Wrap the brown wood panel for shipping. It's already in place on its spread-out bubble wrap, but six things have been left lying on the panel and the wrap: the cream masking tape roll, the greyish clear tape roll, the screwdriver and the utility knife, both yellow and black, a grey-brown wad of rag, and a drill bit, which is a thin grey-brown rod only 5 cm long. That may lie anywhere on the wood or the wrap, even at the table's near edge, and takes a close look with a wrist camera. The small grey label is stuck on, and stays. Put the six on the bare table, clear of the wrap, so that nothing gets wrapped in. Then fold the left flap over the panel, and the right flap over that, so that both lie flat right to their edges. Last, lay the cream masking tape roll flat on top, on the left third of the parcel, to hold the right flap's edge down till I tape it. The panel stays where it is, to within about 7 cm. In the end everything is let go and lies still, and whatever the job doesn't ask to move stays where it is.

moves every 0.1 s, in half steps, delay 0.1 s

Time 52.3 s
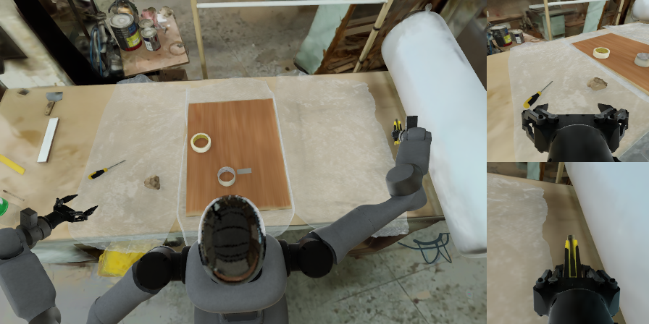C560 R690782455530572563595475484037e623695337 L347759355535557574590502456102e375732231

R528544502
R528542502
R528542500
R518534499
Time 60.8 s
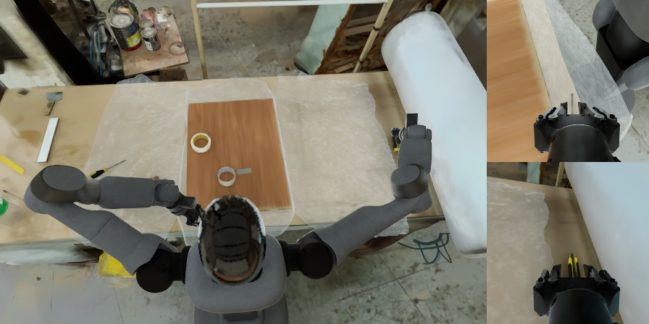C560 R688776454530572563595474484046e624690333 L461798341542590490476500403022e377661322

L500506504
L500506504
L500506504
L500506502
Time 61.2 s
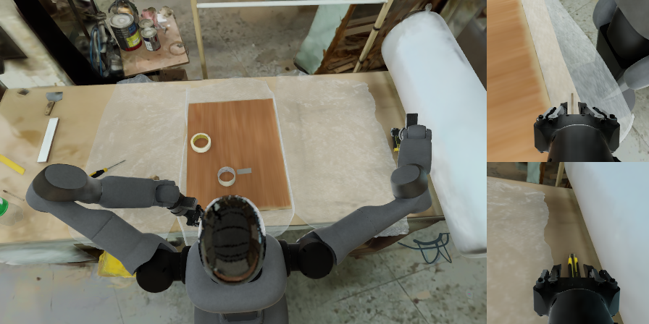C560 R688776454530572563595474484046e624690333 L461800341542590490476500403022e378662323

L500506504
L500506502
L500500500
hold
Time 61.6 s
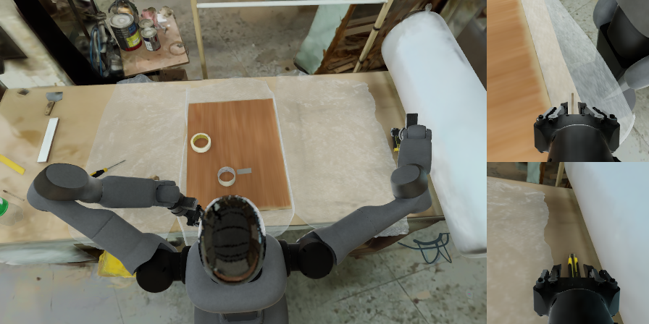C560 R688776454530572563595474484046e624690333 L461800341542590490476500403021e378662324

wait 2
L500500500500500500479
L500500500500500500479
L500500500500500500488
hold
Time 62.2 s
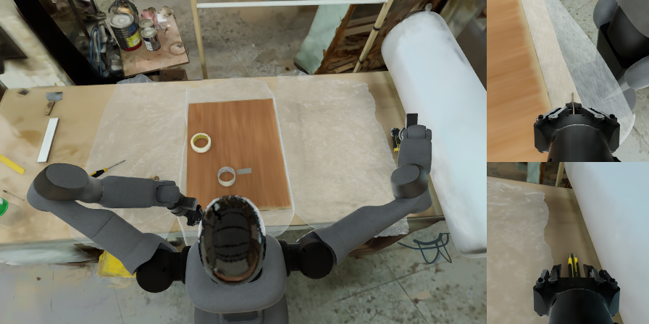C560 R688776454530572563595474484046e624690333 L461800341542590490476500403004e378661323

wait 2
L500466500
L500430500
L502416502
L502418500
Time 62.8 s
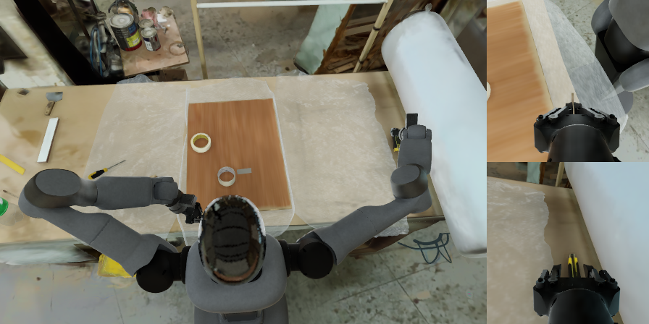C560 R688776454530572563595474484046e624690333 L461791341542590489476500403004e377657316

L502452502
L500486502
hold
hold
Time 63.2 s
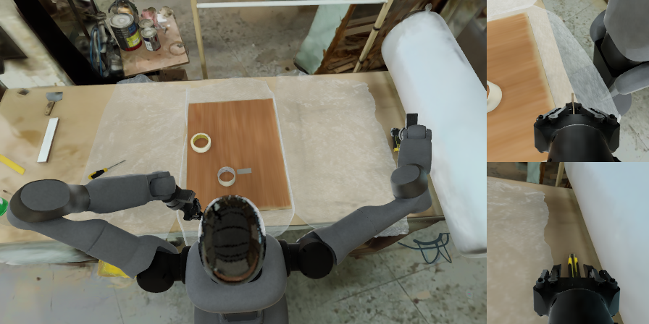C560 R688776454530572563595474484046e624690333 L461783341542590490476501403004e377653308

hold
L495500508500498500497e498500498
L475500532500488502497e497500492
L447498568502474504497e494500479
L414498600504462506497e488500469
L381494617506450506497e485502459
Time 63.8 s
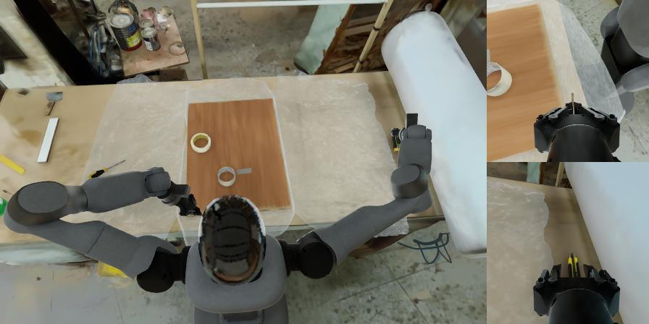C560 R688776454530572563595474484046e624690333 L454783349541591495488500401004e375654305

L346490625506442506497e484504451
L312488620506436506497e482508448
L281486608504428506497e480512446
L255484584502424506497e478518444
